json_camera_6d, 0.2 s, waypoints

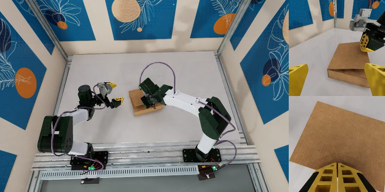R 17 25 967, -24 11 96, 83 -48 27, 0. L -150 -21 937, 85 -35 39, 50 74 -45, 92. Camera 956, -2 -50 -86
{"right": {"position": [0.017, 0.025, 0.967], "rotation": [-0.493, -0.870, -0.021, 0.835, -0.480, 0.269], "gripper": 0.000}, "left": {"position": [-0.150, -0.021, 0.937], "rotation": [0.129, -0.575, -0.808, 0.503, 0.740, -0.447], "gripper": 0.092}}

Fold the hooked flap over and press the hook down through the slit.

{"right": {"position": [0.019, 0.043, 0.981], "rotation": [-0.512, -0.859, 0.006, 0.830, -0.493, 0.262], "gripper": 0.000}, "left": {"position": [-0.150, -0.021, 0.937], "rotation": [0.129, -0.576, -0.807, 0.502, 0.740, -0.448], "gripper": 0.093}}
